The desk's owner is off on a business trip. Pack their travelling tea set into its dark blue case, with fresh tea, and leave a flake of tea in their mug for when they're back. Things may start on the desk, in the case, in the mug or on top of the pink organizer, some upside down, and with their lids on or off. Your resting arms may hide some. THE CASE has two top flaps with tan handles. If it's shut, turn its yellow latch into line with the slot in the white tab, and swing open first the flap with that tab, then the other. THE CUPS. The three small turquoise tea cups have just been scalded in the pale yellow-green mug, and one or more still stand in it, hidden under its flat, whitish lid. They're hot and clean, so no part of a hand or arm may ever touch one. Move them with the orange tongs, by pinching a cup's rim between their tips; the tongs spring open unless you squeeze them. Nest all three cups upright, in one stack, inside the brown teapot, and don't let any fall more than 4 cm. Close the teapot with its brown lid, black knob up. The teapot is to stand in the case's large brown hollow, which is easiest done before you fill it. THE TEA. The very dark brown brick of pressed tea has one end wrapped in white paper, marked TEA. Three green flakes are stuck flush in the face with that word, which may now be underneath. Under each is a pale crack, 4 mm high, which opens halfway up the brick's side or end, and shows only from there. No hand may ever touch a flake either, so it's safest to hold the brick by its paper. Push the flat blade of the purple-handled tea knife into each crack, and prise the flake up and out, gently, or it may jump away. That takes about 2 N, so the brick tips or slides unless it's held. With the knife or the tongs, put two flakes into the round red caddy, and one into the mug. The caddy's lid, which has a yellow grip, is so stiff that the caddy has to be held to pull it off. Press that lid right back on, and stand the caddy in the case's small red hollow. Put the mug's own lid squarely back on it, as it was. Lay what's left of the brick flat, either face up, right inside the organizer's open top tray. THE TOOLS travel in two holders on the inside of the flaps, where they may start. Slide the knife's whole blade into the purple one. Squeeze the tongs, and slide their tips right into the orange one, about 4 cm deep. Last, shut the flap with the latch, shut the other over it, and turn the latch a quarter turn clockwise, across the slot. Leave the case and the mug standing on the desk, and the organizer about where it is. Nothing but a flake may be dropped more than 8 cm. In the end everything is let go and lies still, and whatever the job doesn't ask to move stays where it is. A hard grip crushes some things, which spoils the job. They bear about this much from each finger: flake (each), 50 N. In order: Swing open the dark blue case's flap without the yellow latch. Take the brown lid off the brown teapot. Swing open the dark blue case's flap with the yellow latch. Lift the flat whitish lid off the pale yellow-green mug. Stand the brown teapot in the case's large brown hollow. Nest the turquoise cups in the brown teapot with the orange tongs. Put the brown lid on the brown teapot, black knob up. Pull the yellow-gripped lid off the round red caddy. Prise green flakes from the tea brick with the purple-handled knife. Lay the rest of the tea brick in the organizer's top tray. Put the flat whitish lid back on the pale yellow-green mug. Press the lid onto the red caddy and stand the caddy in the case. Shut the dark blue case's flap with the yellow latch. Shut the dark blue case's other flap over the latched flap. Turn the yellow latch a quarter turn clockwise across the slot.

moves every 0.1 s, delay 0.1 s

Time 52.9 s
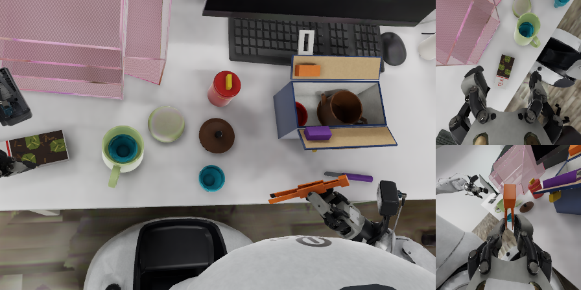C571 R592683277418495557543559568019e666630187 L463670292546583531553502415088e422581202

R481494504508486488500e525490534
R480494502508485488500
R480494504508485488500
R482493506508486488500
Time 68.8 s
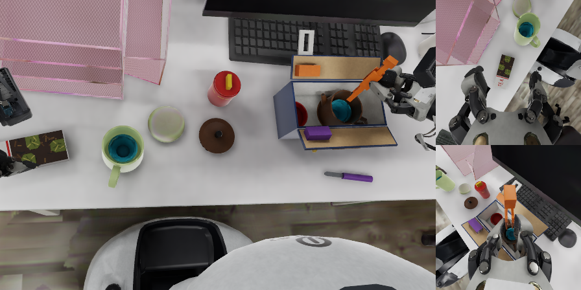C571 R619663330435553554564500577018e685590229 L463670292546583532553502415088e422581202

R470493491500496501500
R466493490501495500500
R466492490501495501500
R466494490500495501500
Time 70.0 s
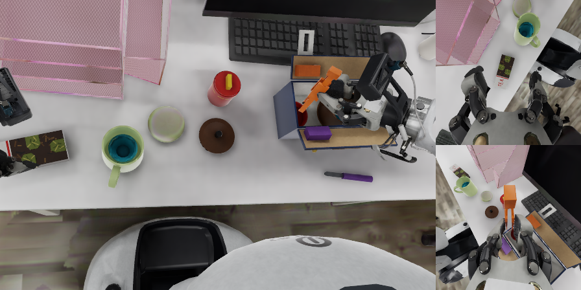C571 R587659320427553544551500586018e683612231 L463670292546583532553502415088e422581202

R466496491500496501500e486539507
R464496489501496501500
R464497489501495501500
R466499489500495501500
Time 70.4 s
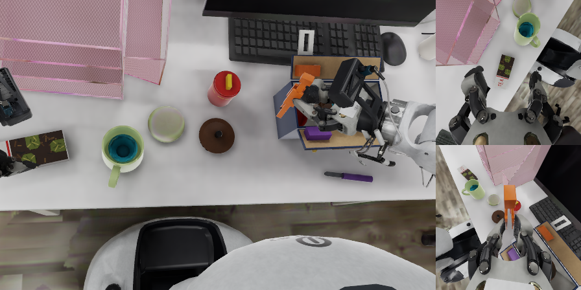C571 R574659315425553539546500589018e678626234 L463670292546583532553502415088e422581202

R467499490500495501500
R471499491500496501500
R475499493500497501500
R477500493500496500500
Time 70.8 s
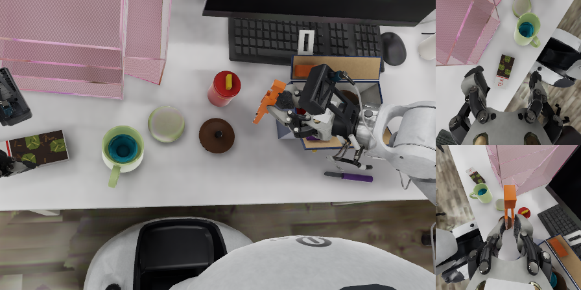C571 R562659311422552535541500591018e671636239 L463670292546583532553502415088e422581202

R476500492500496500500
R472501492500496500500e478522510
R467503490500496500500e474524510
R464503489500495501500
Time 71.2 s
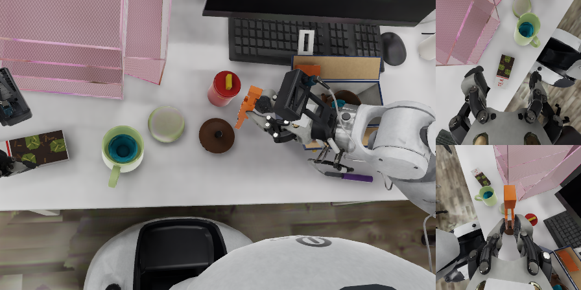C571 R551660308421553531536500593018e664643243 L463670292546583532553502415088e422581202

R464504488500495501500
R466505489500495501500
R470505490500495500500
R473505492500496500500
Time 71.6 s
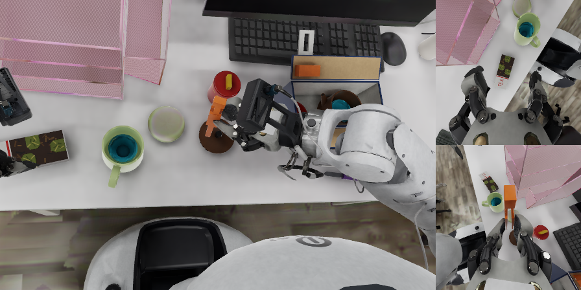C571 R537662303418552525530500595018e654650248 L463670292546583532553502415088e422581202

R475505492500497500500
R478505493499497500500
R484504495
R487503496500498500500e487507500
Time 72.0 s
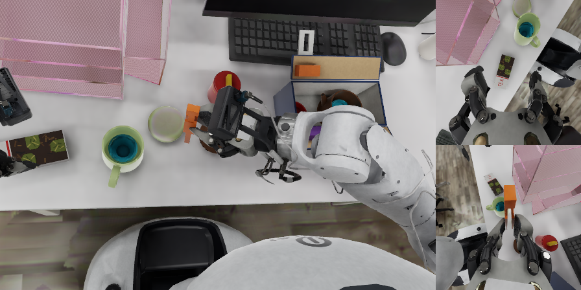C571 R528664300417552521526501597018e647653251 L463670292546583532553502415088e422581202

R489504496e488507499
R490503496
R492504497500499500500
R493503497
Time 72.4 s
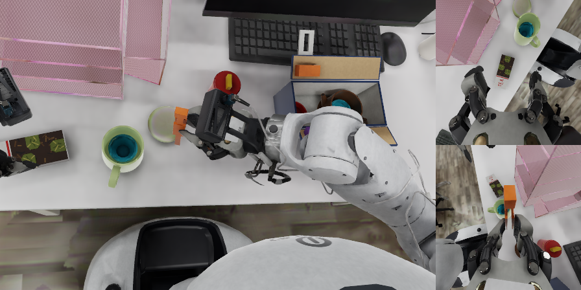C571 R524664299417552520524500597018e643655251 L463670292546583532553502415088e422581202

R493503498500498500500
R493502498
R493502498
R495501498
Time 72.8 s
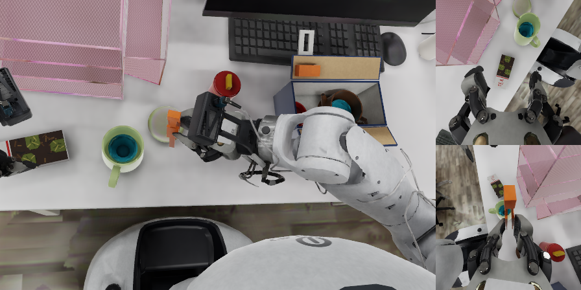C571 R521666298417552519522501597018e641656252 L463670292546583532553502415088e422581202

hold
hold
hold
R490501502
R479502504
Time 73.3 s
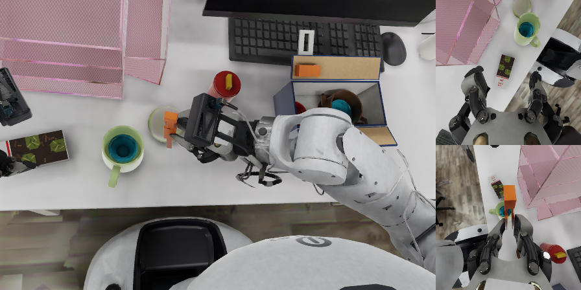C571 R520666298417552519522500597018e639656252 L463670292546583532553502415088e422581202

R470503504500499499500
R466504505
R475503504
R476506504499500499500
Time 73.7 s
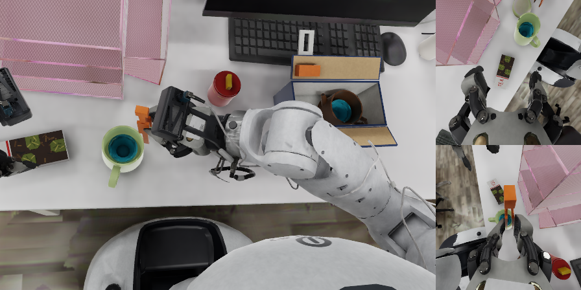C571 R509667300417553518522500598018e629657256 L463670292546583532553502415088e422581202

R472510506
R479507503
R492512503
R498518504e497504493
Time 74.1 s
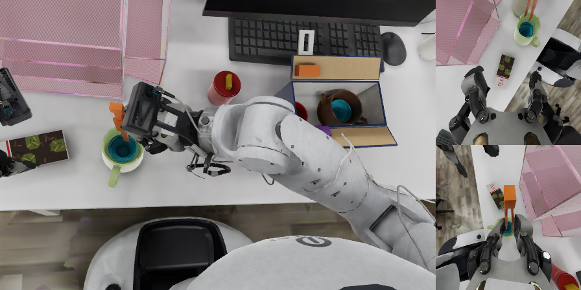C571 R500670301417553518522501598018e622658258 L463670292546583532553502415088e422581202

R500518502e498505492
R500515500
R500512501
R501511500
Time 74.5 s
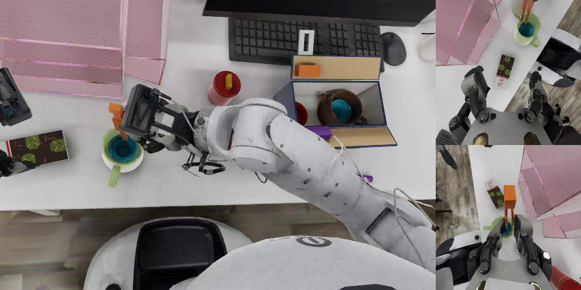C571 R500676303417553518522500598018e621659257 L463670292546583532553502415088e422581202

R501509499
R501509499
R501509499
R501509499
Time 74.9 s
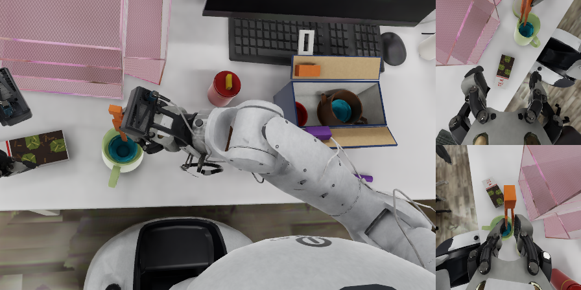C571 R500679303417553518522501598018e621659256 L463670292546583532553502415088e422581202

R501509499
R501507499
R501504499500500499483
R501502499500500499483
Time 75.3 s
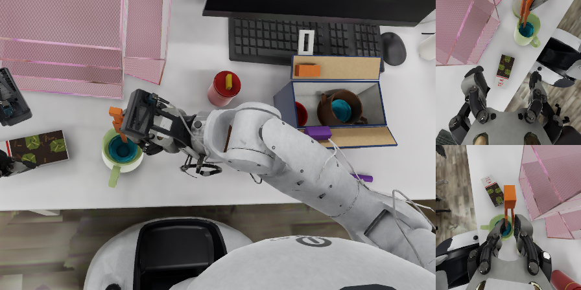C571 R500682303417553518522501598015e622660255 L463670292546583532553502415088e422581202

R500501499500500500489
R500501499500500500489
R501502499500500500489
hold
hold
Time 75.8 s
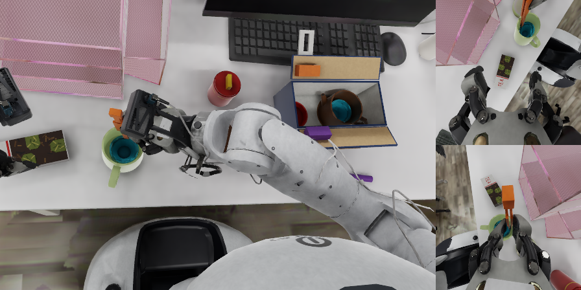C571 R500682303417553519522500598012e622660255 L463670292546583532553502415088e422581202

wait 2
R500488500
R499475500
R498462502
R497456503
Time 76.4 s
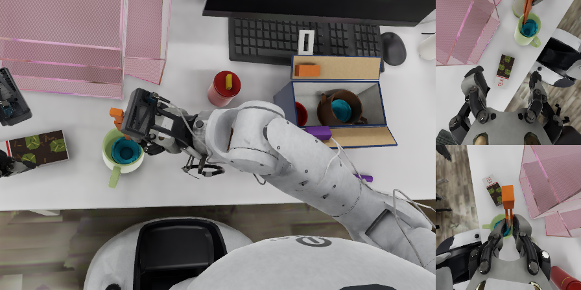C571 R500678302418555518522501598012e621659256 L463670292546583532553502415088e422581202

R497455503
R497455503
R505459504
R513464506501502501490e499497505
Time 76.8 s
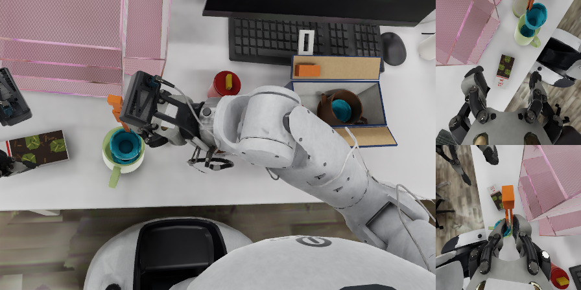C571 R500662302418555518522501598012e619657260 L463670292546583532553502415088e422581202

R525479509501504501490e510501497
R531489509501504502490
R521498506
R515497505500502500490
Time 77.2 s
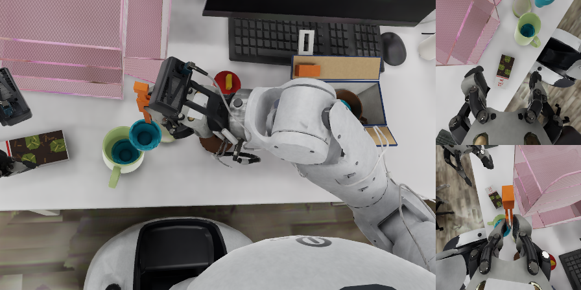C571 R510656305419554522526501596012e623657260 L463670292546583532553502415088e422581202

R517497504500502501490
R523497507501503501490
R524497506501503501490
R525496507501503501490
